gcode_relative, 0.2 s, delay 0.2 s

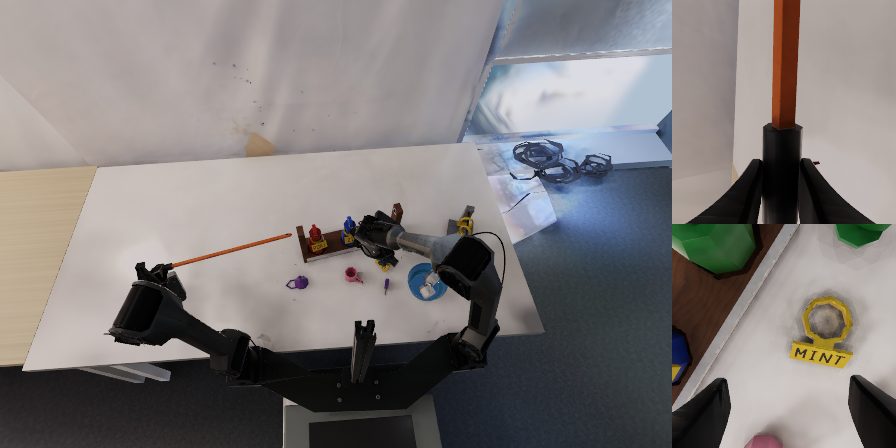R 282 -85 79, 20 -15 -97, -70 -72 -3, 69. L 250 536 119, 90 8 -43, -43 -10 -90, 20. Camera -183 39 1031, 52 -1 -86, -6 -100 -3

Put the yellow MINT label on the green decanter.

T1 G91 G1 X-2.3 Y-2.0 Z-3.8 A0.0 B0.2 C-1.9 S69.0
T2 G91 G1 X0.0 Y0.0 Z0.0 A0.0 B0.0 C0.0 S0.0
